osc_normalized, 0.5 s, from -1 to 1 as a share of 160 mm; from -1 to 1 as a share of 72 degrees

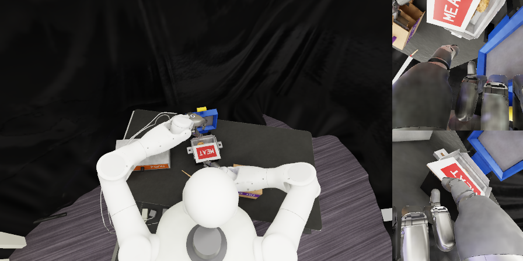R 421 -6 114, 66 71 -26, 31 5 95, 15, tips -39 -86 200, -37 -108 197, -23 -72 106, -6 -78 95, 15 -80 89. L 553 14 245, -2 -20 -98, 97 -24 3, 30, tips -45 79 198, -43 119 199, -18 76 104, 0 81 93, 21 83 87. Camera 10 32 1243, 48 1 -88, 2 -100 0

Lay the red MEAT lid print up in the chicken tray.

[-0.011, -0.204, 0.720, 0.361, -0.144, -0.068, -0.18, -0.030, 0.067, 0.025, -0.025, -0.083, 0.028, 0.000, 0.000, 0.000, 0.000, 0.000, 0.000, 0.000, 0.000, 0.000, 0.000, 0.000, 0.000, 0.000, 0.000, 0.000, 0.31, 0.000, 0.000, 0.000, 0.000, 0.000, 0.000, 0.000, 0.000, 0.000, 0.000, 0.000, 0.000, 0.000, 0.000, 0.000]
